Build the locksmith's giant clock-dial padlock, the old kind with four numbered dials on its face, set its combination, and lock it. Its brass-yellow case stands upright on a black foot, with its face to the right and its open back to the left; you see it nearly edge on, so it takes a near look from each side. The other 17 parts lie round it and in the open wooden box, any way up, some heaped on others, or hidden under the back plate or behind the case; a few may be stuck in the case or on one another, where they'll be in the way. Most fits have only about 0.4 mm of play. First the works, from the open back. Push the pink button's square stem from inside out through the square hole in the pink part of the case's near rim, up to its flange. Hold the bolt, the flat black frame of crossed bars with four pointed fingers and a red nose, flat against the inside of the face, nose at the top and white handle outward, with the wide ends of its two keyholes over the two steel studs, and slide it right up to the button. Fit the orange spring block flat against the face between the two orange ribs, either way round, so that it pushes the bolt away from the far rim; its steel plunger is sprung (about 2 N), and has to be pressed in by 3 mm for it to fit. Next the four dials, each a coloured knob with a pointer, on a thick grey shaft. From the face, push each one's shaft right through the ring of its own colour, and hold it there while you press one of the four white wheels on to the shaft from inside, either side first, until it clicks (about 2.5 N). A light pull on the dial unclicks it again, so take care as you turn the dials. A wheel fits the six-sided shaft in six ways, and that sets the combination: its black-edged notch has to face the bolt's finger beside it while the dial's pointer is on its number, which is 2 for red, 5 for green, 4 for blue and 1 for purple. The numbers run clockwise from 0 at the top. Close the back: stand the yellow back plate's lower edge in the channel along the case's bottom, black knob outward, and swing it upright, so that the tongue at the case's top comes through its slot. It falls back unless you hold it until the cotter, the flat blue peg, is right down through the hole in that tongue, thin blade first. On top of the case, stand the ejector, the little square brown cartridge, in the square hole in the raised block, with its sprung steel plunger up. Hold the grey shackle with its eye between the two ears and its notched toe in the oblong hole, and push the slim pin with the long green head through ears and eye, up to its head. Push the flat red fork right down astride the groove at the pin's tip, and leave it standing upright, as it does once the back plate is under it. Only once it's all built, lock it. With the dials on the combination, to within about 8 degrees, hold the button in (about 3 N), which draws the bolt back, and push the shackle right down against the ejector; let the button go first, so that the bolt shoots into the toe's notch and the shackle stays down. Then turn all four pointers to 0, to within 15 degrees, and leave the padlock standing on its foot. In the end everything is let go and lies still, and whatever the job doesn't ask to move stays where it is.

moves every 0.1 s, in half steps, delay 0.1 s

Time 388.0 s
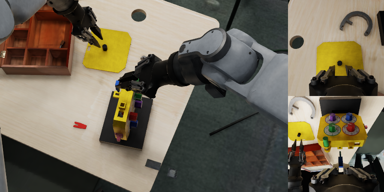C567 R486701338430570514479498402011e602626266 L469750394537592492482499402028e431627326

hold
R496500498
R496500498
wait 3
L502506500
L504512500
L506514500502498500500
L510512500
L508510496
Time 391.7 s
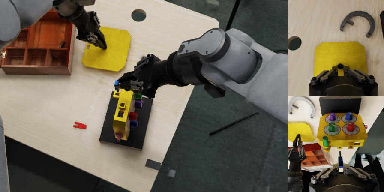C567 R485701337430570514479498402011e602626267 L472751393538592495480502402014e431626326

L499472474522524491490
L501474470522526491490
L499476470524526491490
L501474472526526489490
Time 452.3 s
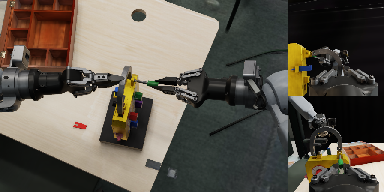C567 R506711343405525520522506597013e602685243 L492689336600497505497400495013e372630280

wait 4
L500502498
L500506498
L500508498
L500510498
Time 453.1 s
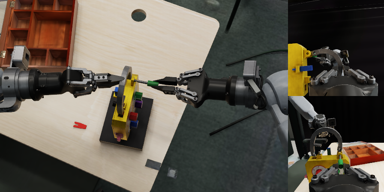C567 R506711343405525520522506597013e602685243 L492689336600497505497400495013e373629281

L500508500
L500508500
L500510498e513486519
L500510498e513486521
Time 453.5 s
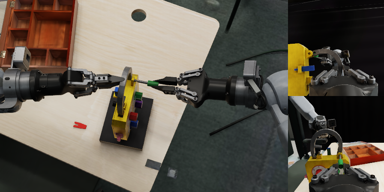C567 R506711343405525520522506597013e602685243 L492691336600497506497400495013e375628284

L500510498
L500508498
L500508498
L500508498
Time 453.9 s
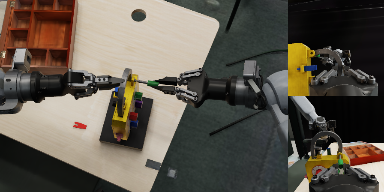C567 R506711343405525520522506597013e602685243 L492692336600497505497400495013e376626287

L500508500
L500508500
L500504500
Le506494510
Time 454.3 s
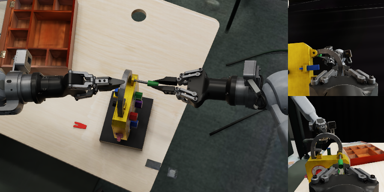C567 R506711343405525520522506597013e602685243 L492693336600497505498400495013e378625288

Le506494508
hold
hold
hold
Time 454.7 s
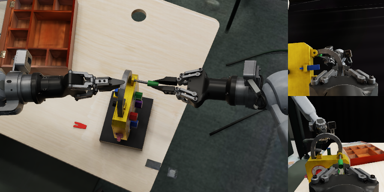C567 R506711343405525520522506597013e602685243 L492693336600497505498400495013e378624289

hold
R496500500
R494500500502500504490
R490500500
R490500502
R490498502
R490500502
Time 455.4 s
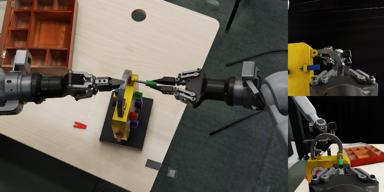C567 R505711343405524520522505597013e601686243 L492693336600497505498400495013e378624289

R488500503
R488498503
R488498503
R490500502
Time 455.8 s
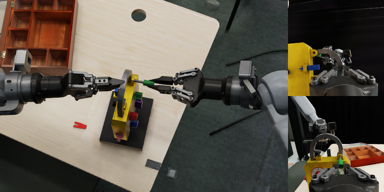C567 R503711344405524520522505597013e600686243 L492693336600497505497400495013e378624289

R488498503
R488498503
R488498503
R488498503
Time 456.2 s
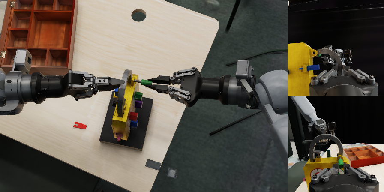C567 R502711344405524520522505597013e599687244 L492693336600497505497400495013e378624289

R488498503
R486498503
R486498503
R488498503e500492508
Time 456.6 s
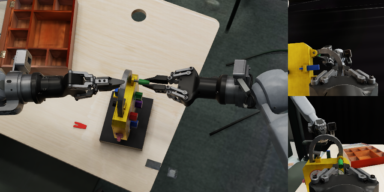C567 R501711344405524520522505597013e599687245 L492693336600497505497400495013e378624289

R488498503e502492508
R488500503
R488498503
R488498503
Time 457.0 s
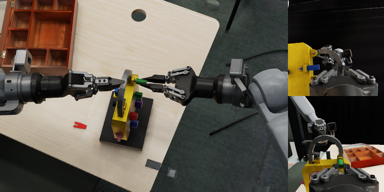C567 R499711345405524520522505597013e599686245 L492693336600497505497400495013e378624289

R488498503
R488498503
R490498502
R490498502
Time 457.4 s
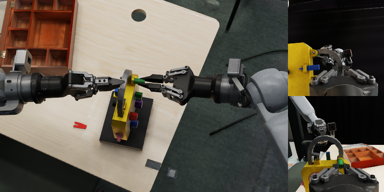C567 R498711345405524520522505597013e599686246 L492693336600497505497400495013e378624289

R500500500
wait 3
R498500500500500500514 L500500500500500500514
R500500500500500500511 L500500500500500500513
R500500500500500500509 L500500500500500500511
hold
hold
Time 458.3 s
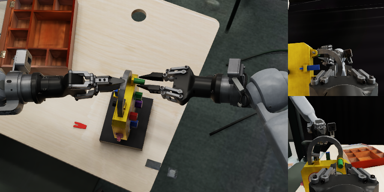C567 R498711345405524520522505597022e599686246 L492693336600497505498400495025e378624289

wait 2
L488500499
L476500499
L468500501
L476500503
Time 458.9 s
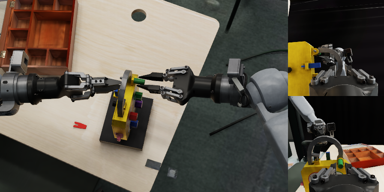C567 R498711345405524520522505597022e599686246 L488694335600498505498400496025e377625287

L478506503506506504500e506490508
L478514499512514509500e515478523
L480516503513512511500
L482518503515512513500
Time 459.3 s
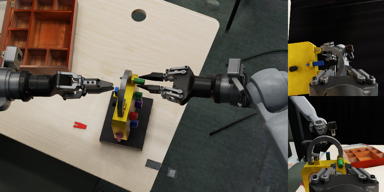C567 R498711345405524520522505597022e599686246 L484696335600502498502401489025e377624288

L484520501517516515500
L486514505515514511500e525472531
L488516505517514511506e527472533
L484528499519518517506
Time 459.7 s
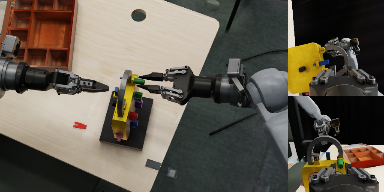C567 R498711345405524520522505597022e599686246 L482699334599511489508403479026e380621291

L486520503515514513500
L488518505515514513500
L486524501519518515500
L490518502515514511500
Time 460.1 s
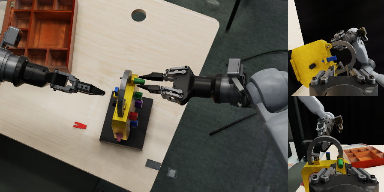C567 R498711345405524520522505597022e599686246 L479704334595523480516407467030e384617295

L490518502515514511500
Re506490504 L488524499519518515500
Re506490504 L490516502515516513500
L490518502515514513500
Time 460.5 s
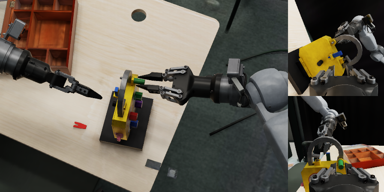C567 R498711345405523520522505597022e599685246 L477709333589535472520413454030e387614298

L486524501519518515500e510490508
L490518500515514511500
L492516504517514511500
L488524503519518515500
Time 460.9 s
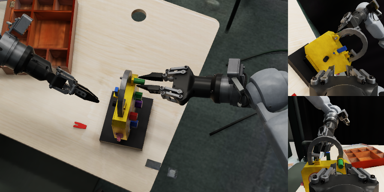C567 R498711345405524520522505597022e599685246 L474713333582546467522421443030e390611300

L492516500515516511500
L492518498515516513500
L488524499519518515500
L492514498515514511500
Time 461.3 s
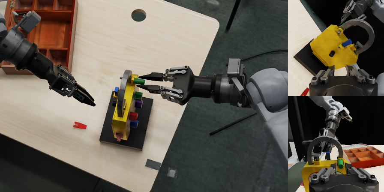C567 R498711345405524520522505597022e599685246 L472718333573559464522431431030e393608302

L490518498515514511500
L488524497517518515500
L494516496515516513500
L492516496515516511500e506490500
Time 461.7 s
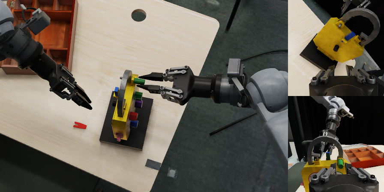C567 R498711345405524520522505597022e599685246 L469723333562569464520441421030e395604303

L488524497517518515500e506490500
L494516498515516511500
L496514498515516511500
L490522500519518515500
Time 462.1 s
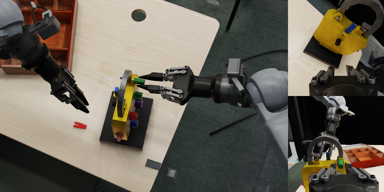C567 R498711345405524520522505597022e599685246 L466727333551579465515452414030e397602303

L494518496515516511500
L494518494513516511500
L488524497517518515500
L492516494515516511500
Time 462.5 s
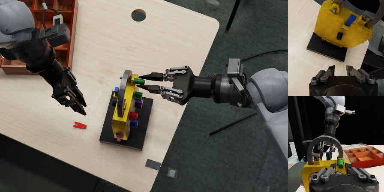C567 R498711345405524520522505597022e599685246 L464732333539587470509464407030e400599304

L492516492513516511500
L488524497517518515500
Re506492504 L492518494515516513500
Re506490504 L492518490513516513500
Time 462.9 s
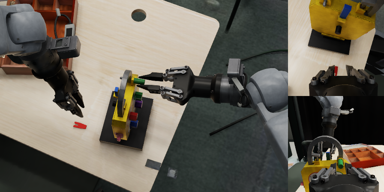C567 R498711345405523520522505597022e600684246 L461736333525594477499477403030e404595305

L488522497517518515500e512494505
L492520494513514511500e508498506
L496518490510514510500
L492520496515516511500
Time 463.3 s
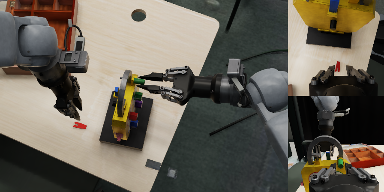C567 R498711345405524520522505597022e600683247 L459740333516598485492486401030e407594306

L494520492513514511500
L496514490506510510500
L498512494506510508500
L498512498508510508500
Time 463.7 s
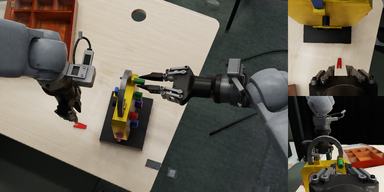C567 R498711345405524520522505597022e600683247 L457743333507599492484493402030e411593308

L496514494508508508500
L498514496508508506500
L498512494506508506500
L500508496504506506500
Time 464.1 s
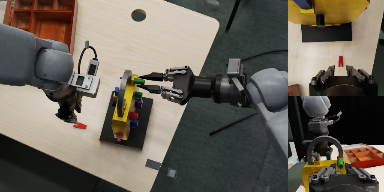C567 R498711345405524520522505597022e600683247 L456746333502600498479498402030e413593310

L502508496
L502510498e518498507
L500510498e518498507
L498510500
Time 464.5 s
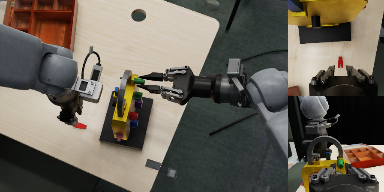C567 R498711345405524520522505597022e600683247 L457748332500600499476499403030e416593312

L496512500
L498510502
L500510502
L502510502
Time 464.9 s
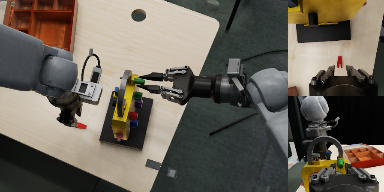C567 R498711345405524520522505597022e600683247 L456750332500600499477499403030e418594313

L502510502
L502508502e514500505
L502504502e512496503
hold
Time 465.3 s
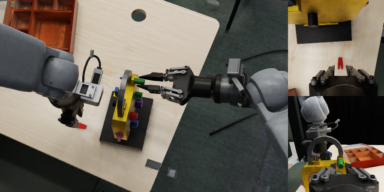C567 R498711345405524520522505597022e600683247 L456751332500600499477499403030e419595313

hold
hold
L496506502
L496510500
L496512500
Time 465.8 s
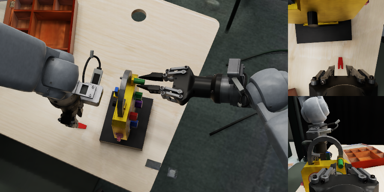C567 R498711345405524520522505597022e600683247 L456752332500600499477499403030e419595314

L498510498500502500500
L498508500
L498508500
L498506502
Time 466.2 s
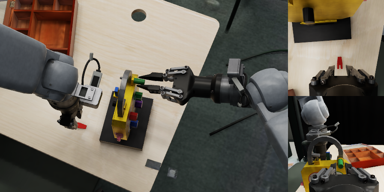C567 R498711345405524520522505597022e600683247 L455754332500600499476499403030e420596315

L500508500
L502508502
L502510500
L502506502
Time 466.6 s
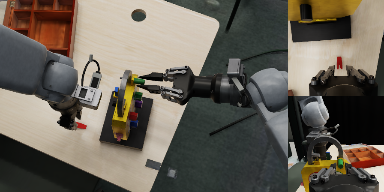C567 R498711345405524520522505597022e600683247 L455756332500600499476499403030e420597315

L502506500
L504508502
L502510502
L502508502
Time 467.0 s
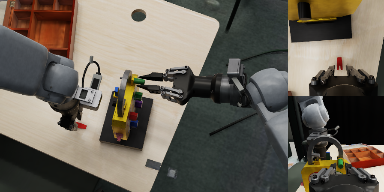C567 R498711345405524520522505597022e600683247 L455757332500600499476499403030e420599316

L502502502
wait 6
L502502500
L500506500
L500508500
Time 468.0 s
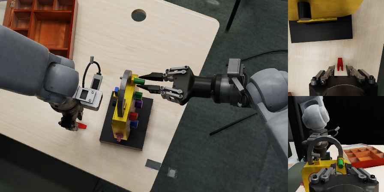C567 R498711345405524520522505597022e600683247 L455758332500600499476499403030e420599316

L498508500
L500500500
hold
L500498500
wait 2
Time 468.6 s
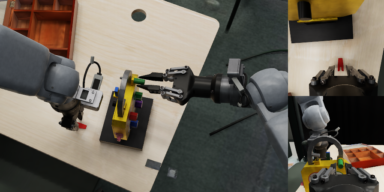C567 R498711345405524520522505597022e600683247 L455758333500600499476499403030e421600317

L498504496500500500489
L498506496500500500489
L498504496498500500472
L498502498498500500478
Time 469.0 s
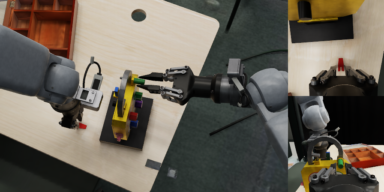C567 R498711345405524520522505597022e600683247 L455758332500600499476499403019e421600317

L498502500500500500485
L498502498500500500485
L498502498500500502485
hold
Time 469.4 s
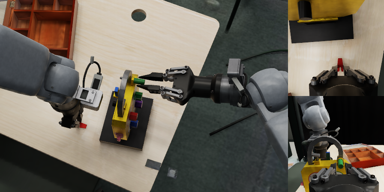C567 R498711345405524520522505597022e600683247 L455758333500600499476499403015e421600317

hold
hold
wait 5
L500478498
L500452498
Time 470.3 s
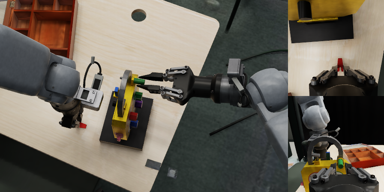C567 R498711345405524520522505597022e600683247 L455758332499600499476499403015e420599316

L508440504499494482490
L510444506498490466490
L506448506496486462490
L512446509496488462490
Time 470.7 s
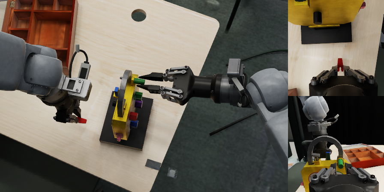C567 R498711345405524520522505597022e600683247 L458746332518598497481501402015e407594306

L513446513498490464490
L511446516498490464490e415518432
L513444515496490462490e421526433
L513444517496490460490
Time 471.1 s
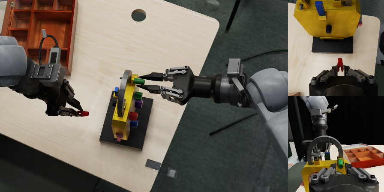C567 R498711345405524520522505597022e600683247 L461736333541591497487502401015e392595295

L513442519498492462490
L511444516496494462490
L513444515496496462490
L511446518496496462490
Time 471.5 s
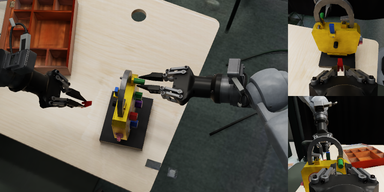C567 R498711345405524520522505597022e600683247 L466724336565575496491502400015e383601286

L515446517496498462490
L515448517496500462490
L517450521498500462490
L521450523498500462490
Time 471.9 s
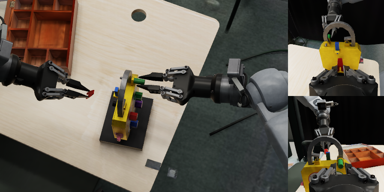C567 R498711345405524520522505597022e600683247 L470713338584554494492501400015e377610282

L525452525498502460490
L529458527496502462490e466668457
L525474527497502470490
L525478527499502476490
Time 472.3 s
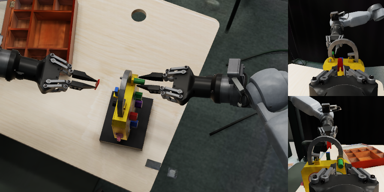C567 R498711345405524520522505597022e600683247 L475705340594531490490499401016e371634277

L523480527501502478490
L519486521499502482490
L511494514498500490490e514536507
L510498510498502492490
